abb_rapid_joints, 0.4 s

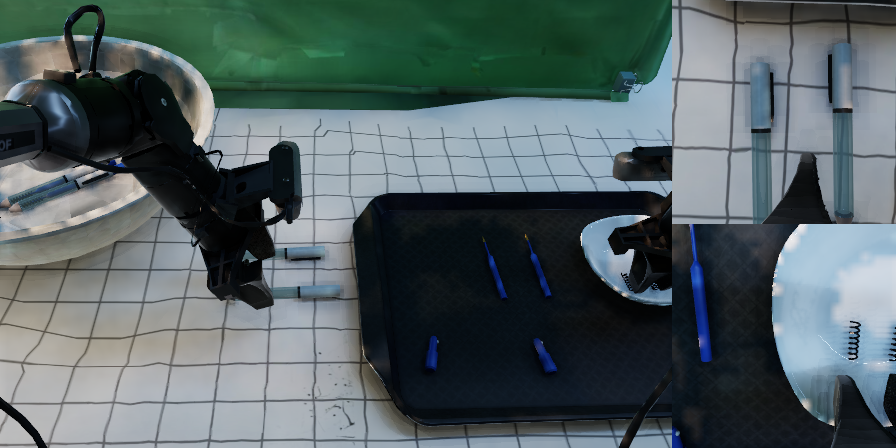R joints -2 107 -71 2 54 -6, 369 -306 49, 8 0 -100, 6 -100 1, 21. L joints -15 113 -78 -29 55 87, 367 107 48, 1 -41 -91, -100 -7 2, 55. Camera 9 48 518, 67 -3 -74, -1 -100 3
T_ROB_R: MoveAbsJ [-1.6,106.5,-71.2,2.0,53.5,-6.4], vmax, fine, tool0;
T_ROB_R: g_MoveTo 21.2;
T_ROB_L: MoveAbsJ [-15.5,113.0,-77.7,-29.2,54.9,86.9], vmax, fine, tool0;
T_ROB_L: g_MoveTo 54.6;

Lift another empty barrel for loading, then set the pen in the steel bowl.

T_ROB_R: MoveAbsJ [-0.9,112.9,-79.0,1.8,59.4,-5.6], vmax, fine, tool0;
T_ROB_R: g_MoveTo 14.6;
T_ROB_L: MoveAbsJ [-16.9,115.2,-78.6,-29.6,53.3,86.3], vmax, fine, tool0;
T_ROB_L: g_MoveTo 29.9;
